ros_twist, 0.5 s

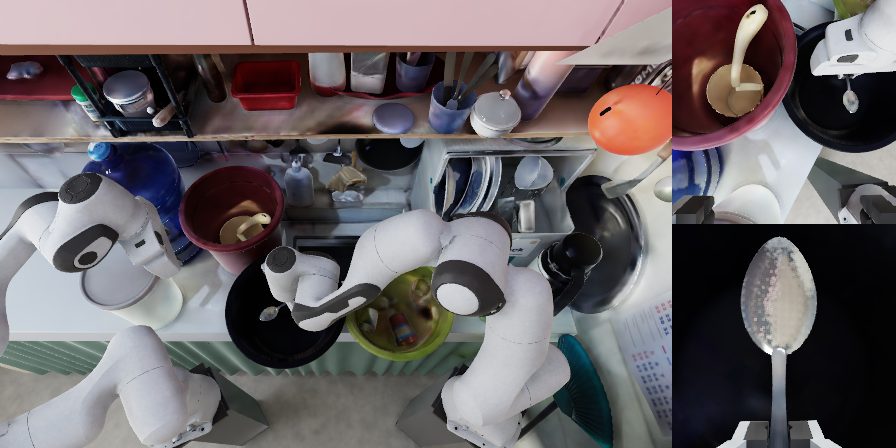R 255 120 130, 1 3 -100, 83 56 2, 10. L 288 377 406, 10 -18 -98, -86 -50 0, 78. Camera -135 -12 1233, 51 0 -86, 0 -100 0

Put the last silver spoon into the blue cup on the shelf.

right_twist: {linear: {x: 0.022, y: -0.015, z: 0.204}, angular: {x: -0.03, y: -0.19, z: 0.59}}
right_gripper: {position: 0.005}
left_twist: {linear: {x: 0.000, y: 0.000, z: 0.000}, angular: {x: 0.00, y: 0.00, z: 0.00}}
left_gripper: {position: 0.078}
